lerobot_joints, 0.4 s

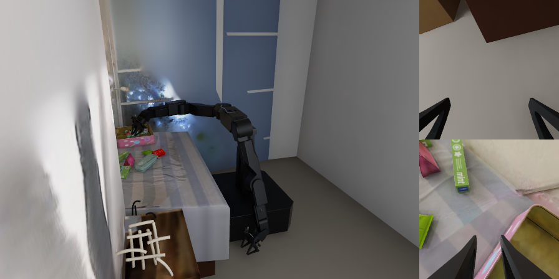R joints -89 37 90 -51 -82 31 39, 793 -234 116, 57 47 -68, 70 -70 11, 29. L joints -8 -19 7 1 -4 0 59, 156 455 -492, 79 20 -58, 0 -95 -32, 99. Torso joints 253. Base. Camera 712 1675 796, -23 -90 -37, -97 25 0
{"right_j1.pos": -89.1, "right_j2.pos": 36.7, "right_j3.pos": 89.8, "right_j4.pos": -50.7, "right_j5.pos": -82.1, "right_j6.pos": 30.8, "right_j7.pos": 38.6, "right_grip.pos": 29, "left_j1.pos": -8.4, "left_j2.pos": -19.0, "left_j3.pos": 7.0, "left_j4.pos": 0.6, "left_j5.pos": -4.3, "left_j6.pos": -0.4, "left_j7.pos": 59.4, "left_grip.pos": 99, "t1.pos": 252.6, "forward.pos": 0.0, "left.pos": 0.0, "turn_left.pos": 0.0}

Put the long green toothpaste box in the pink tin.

{"right_j1.pos": -87.8, "right_j2.pos": 35.8, "right_j3.pos": 87.2, "right_j4.pos": -49.8, "right_j5.pos": -80.5, "right_j6.pos": 31.7, "right_j7.pos": 38.6, "right_grip.pos": 30, "left_j1.pos": -8.4, "left_j2.pos": -19.0, "left_j3.pos": 7.0, "left_j4.pos": 0.6, "left_j5.pos": -4.3, "left_j6.pos": -0.4, "left_j7.pos": 59.4, "left_grip.pos": 99, "t1.pos": 252.6, "forward.pos": 0.0, "left.pos": 0.0, "turn_left.pos": 0.0}
